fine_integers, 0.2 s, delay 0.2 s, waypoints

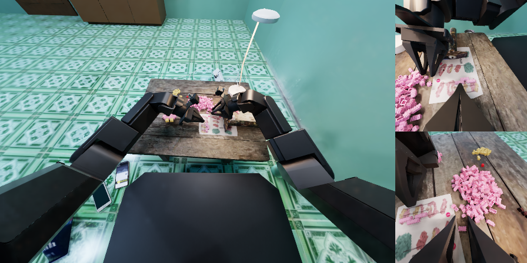R 583 -59 15, 23 71 -66, 96 -29 2, 23. L 510 2 35, -14 -86 -50, -99 16 1, 0. Base. Camera 218 24 439, 50 -1 -86, 1 -100 1
58335,-5891,1532,-20044,-14925,-9190,2255,51031,226,3466,14353,-16749,8215,0,0,0,0

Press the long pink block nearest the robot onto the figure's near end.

58536,-6090,1732,-20530,-14946,-8716,2329,51025,263,3449,14403,-16651,8319,0,-50,4,-7
